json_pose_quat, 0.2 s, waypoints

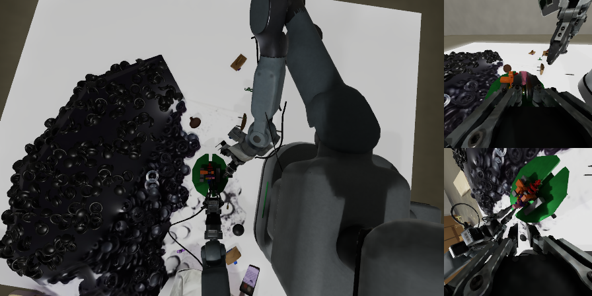R 230 -82 249, 33 55 -77, -39 -66 -64, 18. L 279 -53 224, 17 -95 -25, -98 -17 -1, 11. Camera 246 -89 1187, 2 -12 -99, -99 -16 0
{"right": {"position": [0.230, -0.082, 0.249], "rotation": [0.330, -0.907, 0.245, -0.090], "gripper": 0.018}, "left": {"position": [0.279, -0.053, 0.224], "rotation": [0.391, 0.605, -0.510, 0.470], "gripper": 0.011}}

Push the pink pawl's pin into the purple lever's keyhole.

{"left": {"position": [0.278, -0.053, 0.224], "gripper": 0.024}}
